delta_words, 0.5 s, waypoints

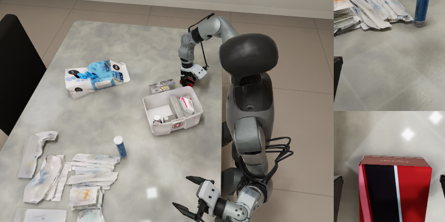R 104 887 774, 16 98 -14, -67 0 -75, 63. L 45 736 222, -84 27 47, 50 2 87, 82. Camera 908, 0 82 57, 100 0 0

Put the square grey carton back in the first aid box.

R up 26 away 2 tipaway 1 ccw 1 open 1 L right 0
